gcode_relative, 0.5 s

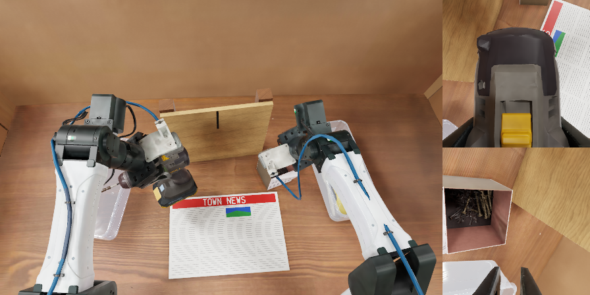R 422 -160 210, 44 17 -88, 78 41 47, 14. L 341 155 302, 23 -45 -87, -91 -41 -3, 53. Camera 45 21 933, 47 -1 -88, -3 -100 -1

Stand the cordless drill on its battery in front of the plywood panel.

T2 G91 G1 X-17.5 Y-85.4 Z-63.6 A0.9 B1.9 C-24.5 S12.2
